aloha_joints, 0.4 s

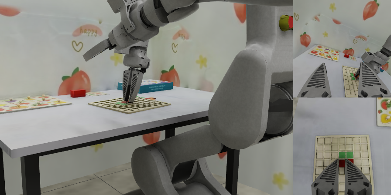R joints 20 -4 -133 -77 73 -29 37, 495 65 27, -4 22 -97, 99 14 0, 20. L joints 156 4 -13 -168 -37 25 9, 369 240 207, 94 -4 -34, 8 -94 34, 119. Camera -440 707 230, 78 -60 -18, -61 -79 1
[2.723, 0.062, -0.230, -2.935, -0.645, 0.443, 0.162, 0.99, 0.349, -0.066, -2.323, -1.344, 1.270, -0.498, 0.640, 0.17]

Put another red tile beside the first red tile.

[2.723, 0.062, -0.230, -2.935, -0.645, 0.443, 0.162, 0.99, 0.344, -0.058, -2.324, -1.329, 1.261, -0.489, 0.651, 0.13]
